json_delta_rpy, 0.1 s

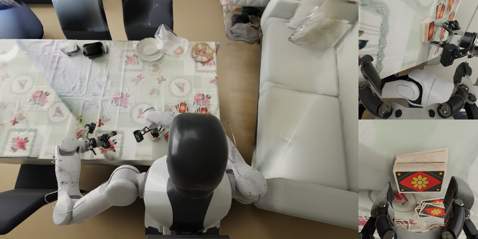R 334 199 36, -5 9 -99, 88 48 0, 88. L 270 424 115, 39 -72 -58, 28 -50 82, 120. Camera -16 34 1228, 35 0 -94, 1 -100 0

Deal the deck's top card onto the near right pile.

{"right": {"position": {"x": 0.5, "y": 0.5, "z": -3.0}, "grip": 0.72}}
